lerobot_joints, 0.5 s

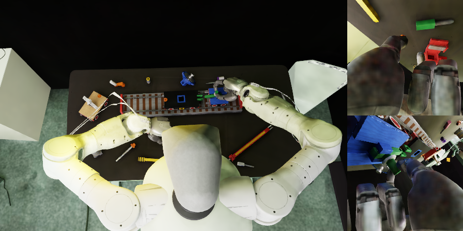R joints 83 -54 -18 85 -73 -10 5, 503 -170 124, 1 64 -77, -100 1 -1, 12, tips -28 -87 195, -25 -103 195, -15 -76 100, 4 -80 92, 22 -87 79. L joints 88 -53 -28 105 -126 -10 26, 298 74 80, -19 -18 -97, 30 -95 12, 33, tips -35 84 195, -34 126 195, -12 79 97, 5 80 91, 24 86 80. Camera 3 52 1301, 32 -1 -95, -7 -100 -1
{"right_j1.pos": 83.4, "right_j2.pos": -54.4, "right_j3.pos": -18.0, "right_j4.pos": 85.1, "right_j5.pos": -73.3, "right_j6.pos": -9.7, "right_j7.pos": 4.6, "right_grip.pos": 13, "right_thumb_x.pos": -28.0, "right_thumb_y.pos": -86.5, "right_thumb_z.pos": 194.6, "right_index_x.pos": -25.4, "right_index_y.pos": -103.2, "right_index_z.pos": 195.1, "right_middle_x.pos": -15.4, "right_middle_y.pos": -75.6, "right_middle_z.pos": 99.5, "right_ring_x.pos": 3.8, "right_ring_y.pos": -80.2, "right_ring_z.pos": 92.2, "right_little_x.pos": 22.1, "right_little_y.pos": -87.1, "right_little_z.pos": 79.0, "left_j1.pos": 87.9, "left_j2.pos": -52.6, "left_j3.pos": -28.2, "left_j4.pos": 104.6, "left_j5.pos": -125.5, "left_j6.pos": -10.0, "left_j7.pos": 26.0, "left_grip.pos": 35, "left_thumb_x.pos": -34.6, "left_thumb_y.pos": 83.9, "left_thumb_z.pos": 195.2, "left_index_x.pos": -33.8, "left_index_y.pos": 125.7, "left_index_z.pos": 195.1, "left_middle_x.pos": -12.2, "left_middle_y.pos": 79.1, "left_middle_z.pos": 97.4, "left_ring_x.pos": 5.3, "left_ring_y.pos": 80.3, "left_ring_z.pos": 91.2, "left_little_x.pos": 24.5, "left_little_y.pos": 85.6, "left_little_z.pos": 80.4}

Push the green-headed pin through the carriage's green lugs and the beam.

{"right_j1.pos": 83.4, "right_j2.pos": -54.4, "right_j3.pos": -18.0, "right_j4.pos": 85.1, "right_j5.pos": -73.3, "right_j6.pos": -9.7, "right_j7.pos": 4.6, "right_grip.pos": 0, "right_thumb_x.pos": -28.4, "right_thumb_y.pos": -85.7, "right_thumb_z.pos": 195.1, "right_index_x.pos": -25.6, "right_index_y.pos": -103.6, "right_index_z.pos": 195.3, "right_middle_x.pos": -15.4, "right_middle_y.pos": -75.6, "right_middle_z.pos": 99.5, "right_ring_x.pos": 3.8, "right_ring_y.pos": -80.2, "right_ring_z.pos": 92.2, "right_little_x.pos": 22.1, "right_little_y.pos": -87.1, "right_little_z.pos": 79.0, "left_j1.pos": 90.3, "left_j2.pos": -47.8, "left_j3.pos": -32.2, "left_j4.pos": 104.2, "left_j5.pos": -130.9, "left_j6.pos": -10.6, "left_j7.pos": 24.6, "left_grip.pos": 34, "left_thumb_x.pos": -34.6, "left_thumb_y.pos": 83.9, "left_thumb_z.pos": 195.2, "left_index_x.pos": -33.8, "left_index_y.pos": 125.7, "left_index_z.pos": 195.1, "left_middle_x.pos": -12.2, "left_middle_y.pos": 79.1, "left_middle_z.pos": 97.4, "left_ring_x.pos": 5.3, "left_ring_y.pos": 80.3, "left_ring_z.pos": 91.2, "left_little_x.pos": 24.5, "left_little_y.pos": 85.6, "left_little_z.pos": 80.4}
